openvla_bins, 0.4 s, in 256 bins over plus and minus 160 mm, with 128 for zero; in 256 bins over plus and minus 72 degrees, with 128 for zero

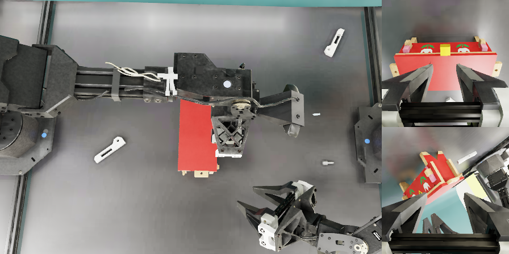R 123 146 670, -73 -18 66, -66 42 -62, 50. L 67 -2 686, -3 25 97, -3 97 -25, 31. Camera 812, -1 -25 -97

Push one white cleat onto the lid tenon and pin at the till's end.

128 128 128 128 128 128 212 128 128 127 128 128 128 134
